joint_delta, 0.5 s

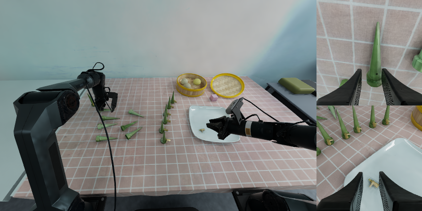R joints -10 76 -22 -90 -40 53, 281 -205 101, 59 54 -60, 67 -74 -1, 23. L joints 2 127 -101 16 62 81, 467 374 38, 8 28 -96, -99 -6 -10, 29. Camera 10 49 515, 69 -3 -72, -4 -100 0

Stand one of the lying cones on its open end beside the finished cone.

R500500500500500500501 L498532491496504491501
